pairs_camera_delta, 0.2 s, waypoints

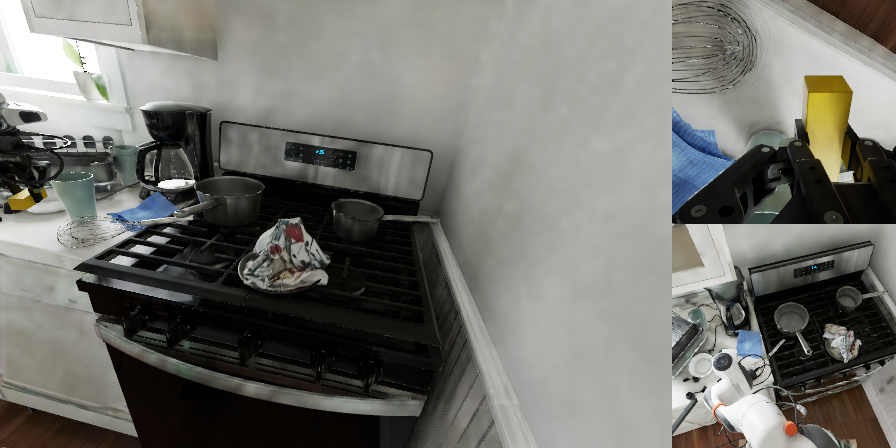R -731 -65 644, -17 80 58, -95 3 -31, 27. Camera 412, 12 -90 -43

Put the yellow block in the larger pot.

position x=+46 y=-22 z=-2 rotation rx=-1.0 ry=-1.0 rz=-0.4 grip=-27
